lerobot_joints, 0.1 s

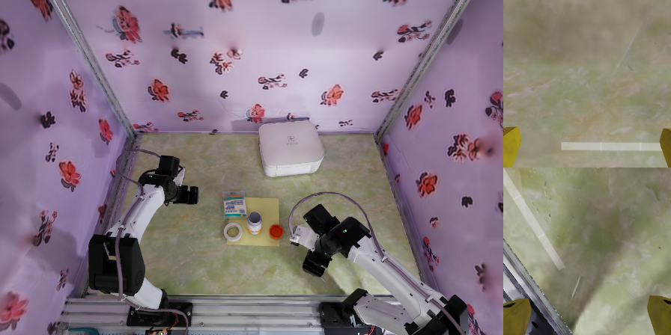R joints 35 67 56 -71 -3 -28, 158 -183 128, 7 12 -99, 90 -44 1, 80. L joints -4 94 72 -48 -1 -4, 368 277 108, 33 0 -94, -1 -100 -1, 92. Camera -83 17 985, 55 0 -83, 0 -100 0
{"right_j1.pos": 35.2, "right_j2.pos": 66.5, "right_j3.pos": 55.5, "right_j4.pos": -71.2, "right_j5.pos": -3.3, "right_j6.pos": -28.0, "right_grip.pos": 86, "left_j1.pos": -4.5, "left_j2.pos": 93.6, "left_j3.pos": 71.6, "left_j4.pos": -48.1, "left_j5.pos": -1.3, "left_j6.pos": -4.3, "left_grip.pos": 99}

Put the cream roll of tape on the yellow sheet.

{"right_j1.pos": 35.4, "right_j2.pos": 65.4, "right_j3.pos": 54.6, "right_j4.pos": -70.7, "right_j5.pos": -4.3, "right_j6.pos": -27.6, "right_grip.pos": 86, "left_j1.pos": -4.5, "left_j2.pos": 93.6, "left_j3.pos": 71.6, "left_j4.pos": -48.1, "left_j5.pos": -1.3, "left_j6.pos": -4.3, "left_grip.pos": 100}
